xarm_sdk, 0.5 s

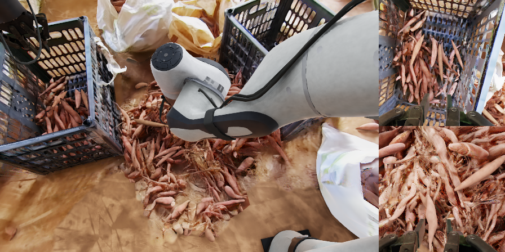R 523 -52 140, 17 -11 -98, -53 -85 1, 35. L 679 340 367, 0 0 -100, 26 -97 0, 28. Camera 153 -17 801, 42 -5 -91, -18 -98 -3
right.set_servo_cartesian([523.3, -52.3, 140.5, 179.4, -11.6, -31.7])
right.set_gripper_position(338)
left.set_servo_cartesian([679.3, 339.9, 366.7, 179.9, 0.1, 14.9])
left.set_gripper_position(271)

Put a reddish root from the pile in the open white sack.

right.set_servo_cartesian([527.1, -45.7, 132.0, 180.1, -11.8, -31.8])
right.set_gripper_position(337)
left.set_servo_cartesian([678.5, 340.9, 366.1, 180.2, 0.1, 15.0])
left.set_gripper_position(264)
